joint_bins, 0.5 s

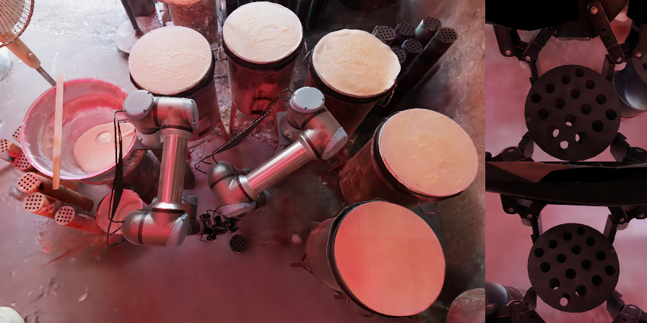R joints -153 22 91 -228 -94 -172, -307 36 215, -13 40 -90, 95 32 0, 81. L joints -96 13 101 -193 -68 63, -330 103 215, 13 -40 -91, -95 -32 0, 85. Camera -571 -51 1834, 37 -1 -93, -3 -100 0

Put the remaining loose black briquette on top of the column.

135 116 143 125 125 136 175 132 115 138 130 130 134 173
